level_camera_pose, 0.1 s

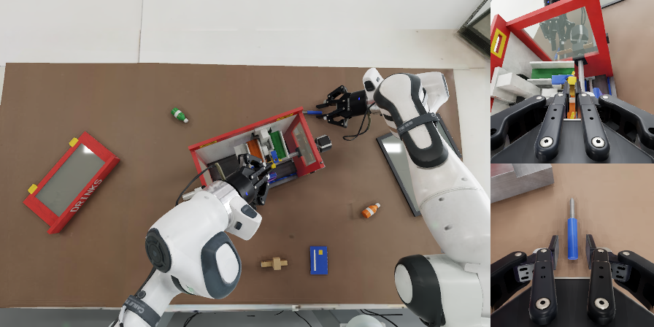R 272 875 306, -70 71 4, 4 -1 100, 33. L 70 667 87, 58 66 47, 31 36 -88, 9. Camera 890, 2 99 14, 100 -2 0
R568719327430571504504499600033 L517667272558566547531536412009

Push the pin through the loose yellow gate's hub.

R568719327430571504504499600030 L517667272558566547531536412000
